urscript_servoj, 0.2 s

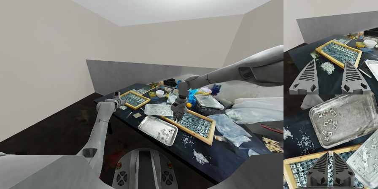R joints 24 -41 -139 -79 19 8 58, 298 -284 57, 0 0 -100, 83 56 0, 17. L joints 68 0 0 -102 0 54 0, 511 231 139, 90 0 -44, 0 -100 0, 119. Base. Camera -242 23 595, 89 0 -45, 0 -100 0
servoj([0.4186, -0.7230, -2.4232, -1.3802, 0.3254, 0.1396, 1.0136]) # right
rq_move(218) # right
servoj([1.1914, 0.0026, -0.0045, -1.7823, -0.0002, 0.9461, -0.0060]) # left
rq_move(3) # left
set_base([0.000, 0.000, 0.0000])

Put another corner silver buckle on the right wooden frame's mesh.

servoj([0.4062, -0.7460, -2.4238, -1.3254, 0.3631, 0.1081, 1.0238]) # right
rq_move(230) # right
set_base([0.000, 0.000, -0.0003])
